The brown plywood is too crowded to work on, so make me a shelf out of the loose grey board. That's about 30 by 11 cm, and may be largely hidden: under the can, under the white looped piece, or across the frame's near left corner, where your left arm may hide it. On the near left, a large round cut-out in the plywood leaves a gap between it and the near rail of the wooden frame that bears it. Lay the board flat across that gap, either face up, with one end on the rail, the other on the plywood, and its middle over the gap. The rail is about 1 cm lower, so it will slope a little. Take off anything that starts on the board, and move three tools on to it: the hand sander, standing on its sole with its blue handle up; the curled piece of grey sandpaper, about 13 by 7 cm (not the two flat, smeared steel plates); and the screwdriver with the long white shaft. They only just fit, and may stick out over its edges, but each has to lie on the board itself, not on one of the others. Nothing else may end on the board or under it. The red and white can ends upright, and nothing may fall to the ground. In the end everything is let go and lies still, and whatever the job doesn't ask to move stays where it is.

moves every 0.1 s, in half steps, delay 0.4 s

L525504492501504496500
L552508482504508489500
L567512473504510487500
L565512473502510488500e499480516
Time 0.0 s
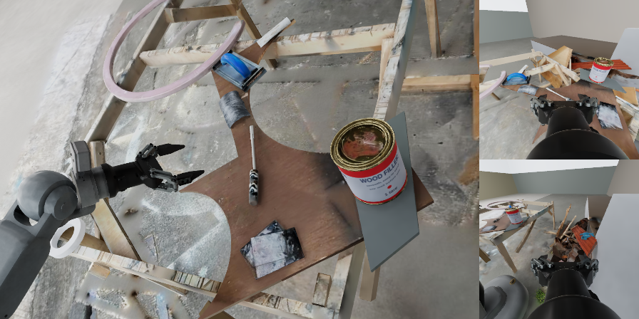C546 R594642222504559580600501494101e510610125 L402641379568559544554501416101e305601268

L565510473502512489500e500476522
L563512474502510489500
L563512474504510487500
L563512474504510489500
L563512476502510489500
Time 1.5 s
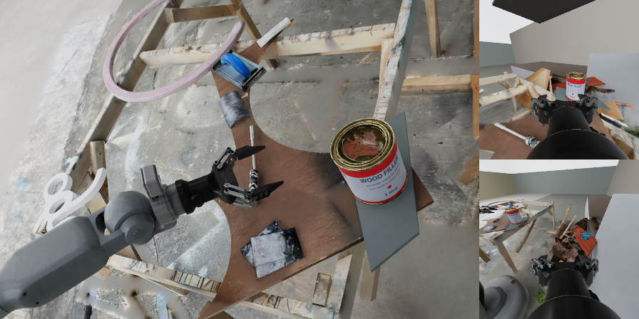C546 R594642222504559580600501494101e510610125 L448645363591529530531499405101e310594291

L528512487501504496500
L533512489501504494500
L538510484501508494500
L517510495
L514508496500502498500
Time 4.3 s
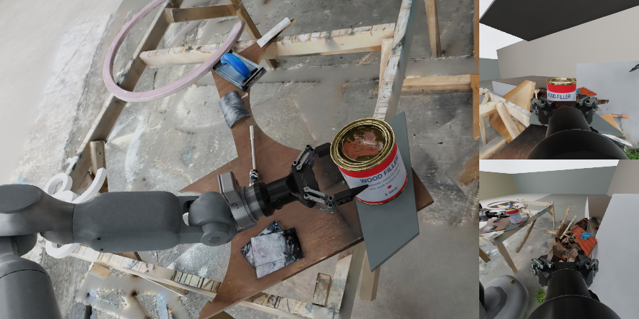C546 R594642222504559580600501494101e510610125 L484651355598509517517500401101e340590329

L509500503498500500460e500514500
L502500500500500498460
L500498500500500498460
L500500500500500500460
L500500500500500500460
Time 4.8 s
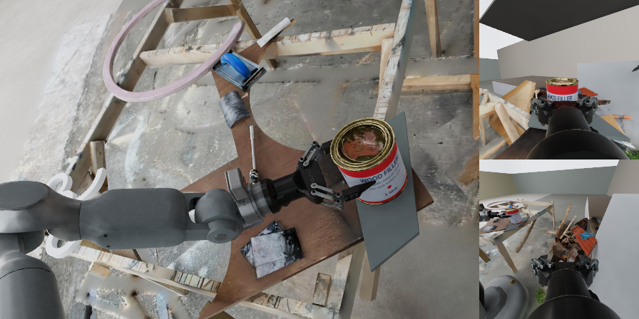C546 R594642222504559580600501494101e510610125 L487652356598510517517500402101e342591331

L500490500
L500482500
L500466498
L502452500
L506454501
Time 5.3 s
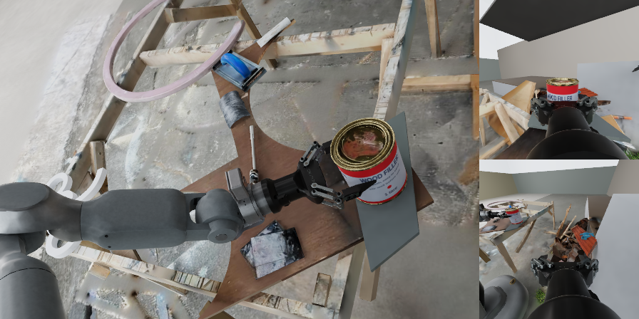C546 R594642222504559580600501494101e510610125 L487652356598509517518500402100e342591330

L508460501503502493490
L508466501503502493490
L509464505503500493490
L509464505503500491490
L507464505505500491490
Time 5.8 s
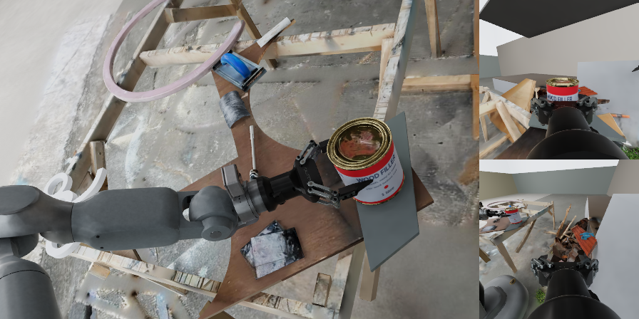C546 R594642222504559580600501494101e510610125 L486650356598513517518499402100e340590329

L507474503503500493490
L504486501
L502492500
L502494500
L500496502
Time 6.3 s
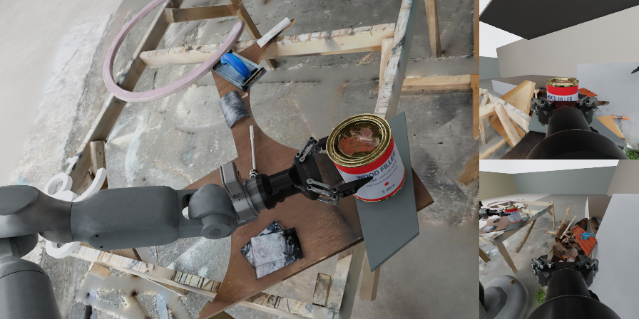C546 R594642222504559580600501494101e510610125 L487647356598511517517499401100e339590329

L500498502
hold
hold
L473500508
L446500515
